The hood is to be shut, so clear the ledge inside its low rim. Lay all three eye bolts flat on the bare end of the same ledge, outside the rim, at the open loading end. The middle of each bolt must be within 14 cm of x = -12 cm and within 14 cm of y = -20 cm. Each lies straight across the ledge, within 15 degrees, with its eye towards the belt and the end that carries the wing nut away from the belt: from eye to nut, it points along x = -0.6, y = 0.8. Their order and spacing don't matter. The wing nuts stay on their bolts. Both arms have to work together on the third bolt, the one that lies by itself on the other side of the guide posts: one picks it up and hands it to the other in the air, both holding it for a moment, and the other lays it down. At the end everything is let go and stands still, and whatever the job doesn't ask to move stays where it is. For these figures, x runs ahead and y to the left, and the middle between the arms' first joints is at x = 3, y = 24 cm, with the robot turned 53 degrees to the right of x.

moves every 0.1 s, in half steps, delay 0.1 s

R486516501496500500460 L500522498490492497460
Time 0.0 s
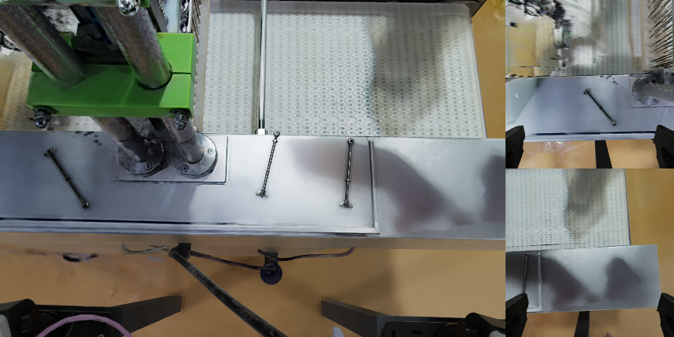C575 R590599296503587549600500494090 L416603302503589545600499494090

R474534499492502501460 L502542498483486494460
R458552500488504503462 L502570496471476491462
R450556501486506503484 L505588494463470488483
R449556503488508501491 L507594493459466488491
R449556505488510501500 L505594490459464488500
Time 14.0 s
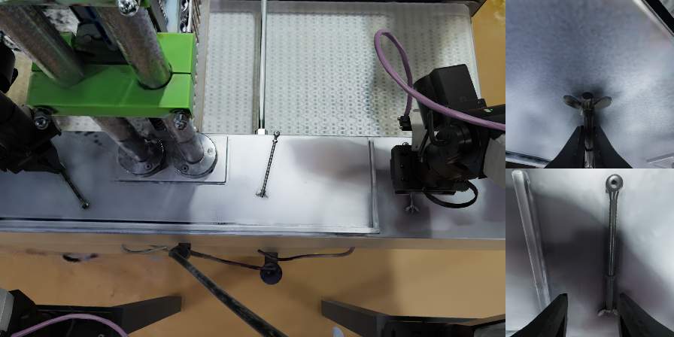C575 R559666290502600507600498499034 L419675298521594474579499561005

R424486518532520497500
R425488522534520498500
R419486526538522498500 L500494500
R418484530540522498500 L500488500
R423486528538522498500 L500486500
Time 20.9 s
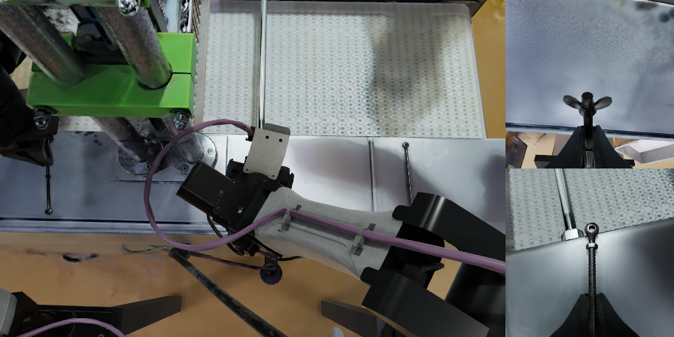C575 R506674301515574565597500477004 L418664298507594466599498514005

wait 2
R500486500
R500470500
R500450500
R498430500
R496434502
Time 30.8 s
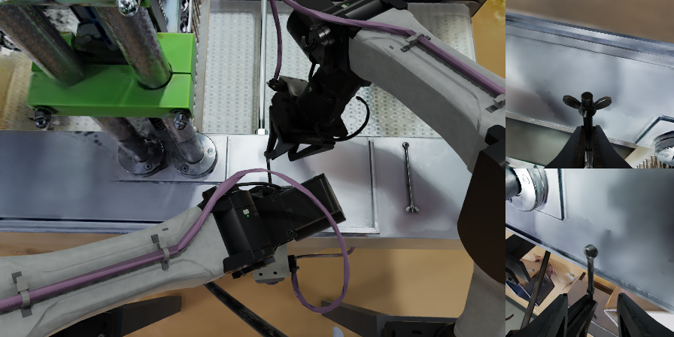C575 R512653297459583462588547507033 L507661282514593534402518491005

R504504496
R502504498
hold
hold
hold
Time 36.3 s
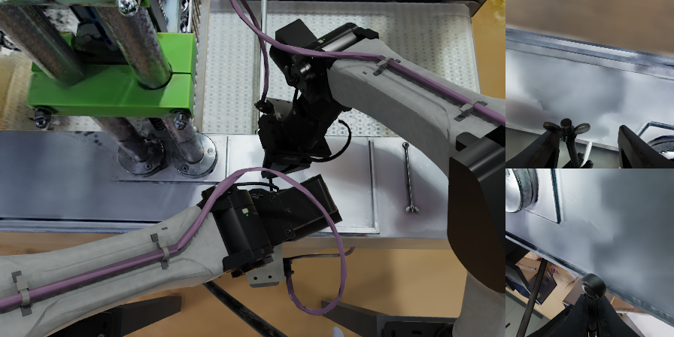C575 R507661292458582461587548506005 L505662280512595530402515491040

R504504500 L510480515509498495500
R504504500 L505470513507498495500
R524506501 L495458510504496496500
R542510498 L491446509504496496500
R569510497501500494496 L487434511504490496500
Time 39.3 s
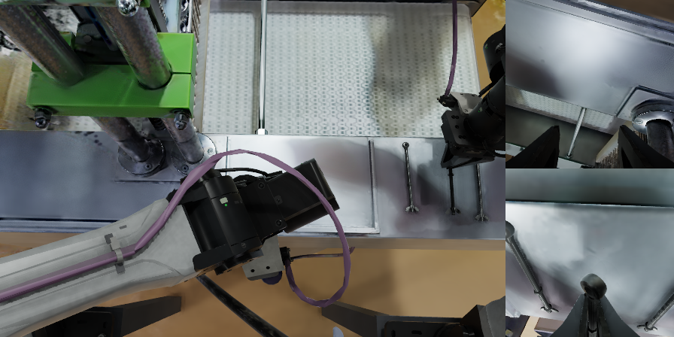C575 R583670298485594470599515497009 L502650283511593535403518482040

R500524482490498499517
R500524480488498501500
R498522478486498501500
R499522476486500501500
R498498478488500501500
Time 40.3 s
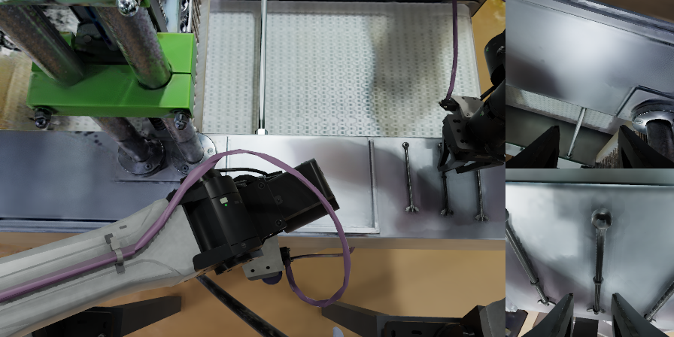C575 R583663296488596474599512498041 L502650283511593535403518482040

R497440492531504489519
R500458502531506489500
R501468508531506489500
R499466506531506489500
R501460512531506491500
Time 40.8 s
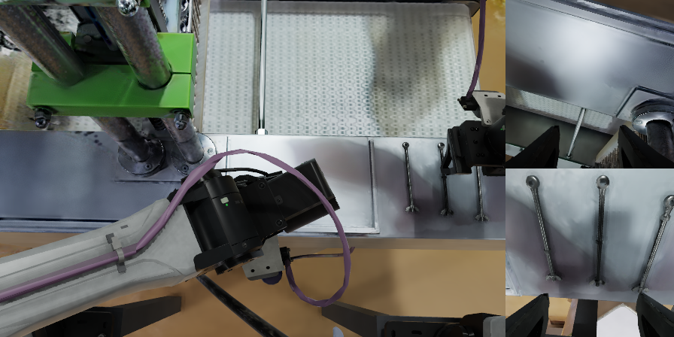C575 R583654291493599491600507499060 L502650283510593535403518482040

R500464516529506491500
R501472512525506493500
R501474510523504492500
R501472512525504493500
R501470514525504493500
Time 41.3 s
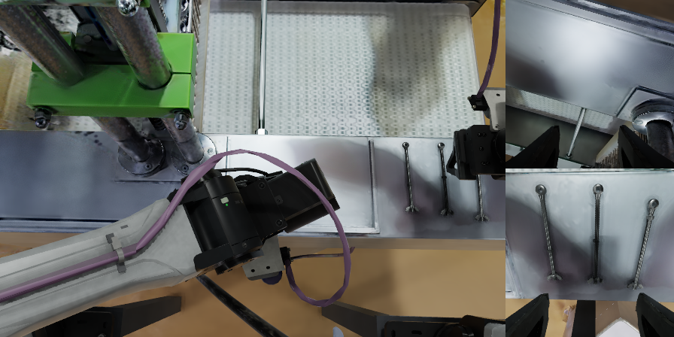C575 R583650291497600503600503499060 L502650283510593535403518482040

R501474514523504494500
R501478514517504496500
R501486514512504497500
R501488514510504499500
R499488514510504499500
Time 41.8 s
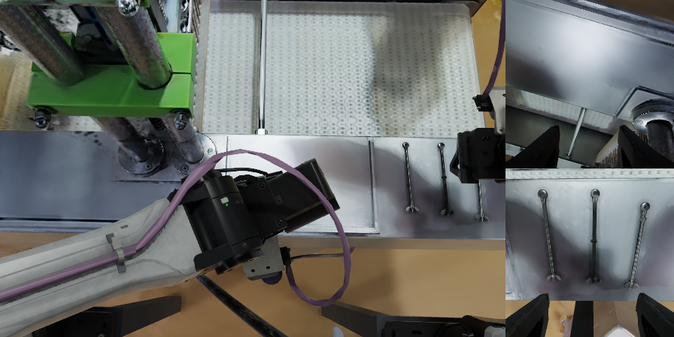C575 R583648291499600508600501499060 L502650283510593535403518482040

R499488514510504499500
R499490512510504499500
R501492508506502499500
R502496504
hold
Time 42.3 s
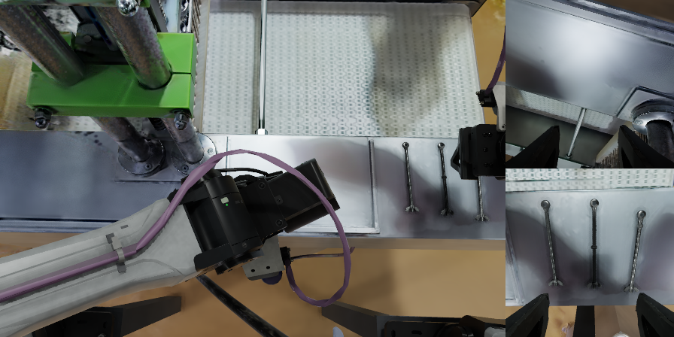C575 R583647292500599512600501497060 L502650283510593535403518482040

hold
hold
hold
hold
hold
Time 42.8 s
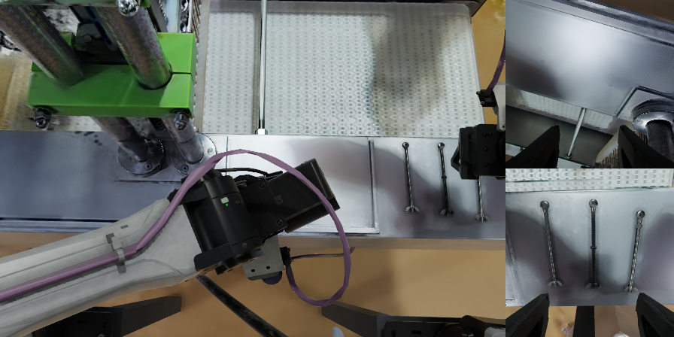C575 R583647292500599512600500497060 L502650283510593535403518482040

hold
hold
hold
hold
hold
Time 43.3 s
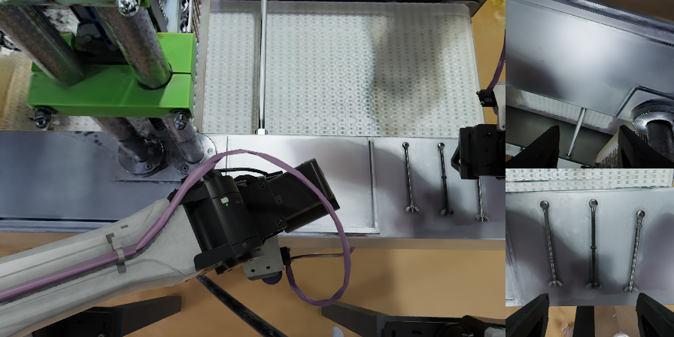C575 R583647292500599512600500497060 L502650283510593535403518482040

hold
hold
hold
hold
hold
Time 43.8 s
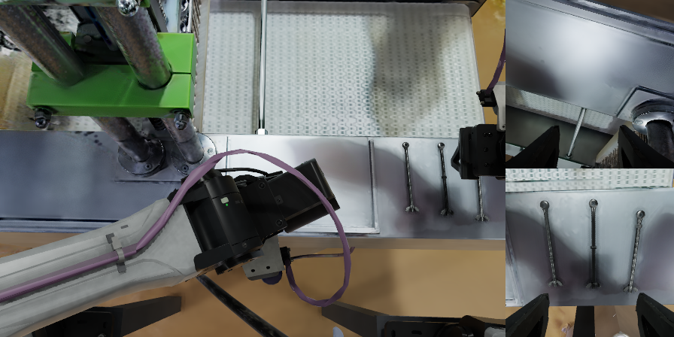C575 R583647292500599512600500497060 L502650283510593535403518482040

done
